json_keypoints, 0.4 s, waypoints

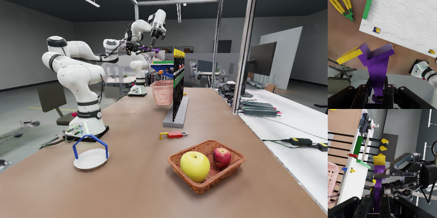R 184 123 533, 96 24 -11, 6 22 97, 13. L 222 143 527, -28 -30 -91, 36 -91 19, 26. Camera 556 -1301 454, -14 94 -32, 99 14 0
{"right": {"points": [68.0, 94.7, 546.8, 182.7, 119.8, 517.0, 184.7, 126.9, 549.0]}, "left": {"points": [255.9, 179.6, 636.1, 230.0, 122.3, 531.4, 213.7, 164.0, 522.5]}}

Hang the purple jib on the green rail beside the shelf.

{"right": {"points": [66.9, 95.4, 545.8, 182.0, 121.8, 522.4, 183.3, 126.2, 541.9]}, "left": {"points": [255.0, 178.6, 635.6, 234.0, 108.4, 533.6, 207.9, 175.9, 519.2]}}
